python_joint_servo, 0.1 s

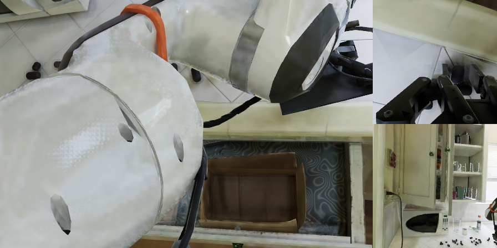R joints -25 25 -21 -112 13 135 -42, 435 -430 16, -2 1 -100, 20 98 1, 34. Camera 174 -311 711, 38 11 -92, -35 -90 -26
arm.servo_j([-0.437, 0.436, -0.360, -1.955, 0.227, 2.352, -0.728])
arm.gripper.move(0.034)

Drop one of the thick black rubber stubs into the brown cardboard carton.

arm.servo_j([-0.437, 0.441, -0.357, -1.977, 0.234, 2.400, -0.737])
arm.gripper.move(0.033)
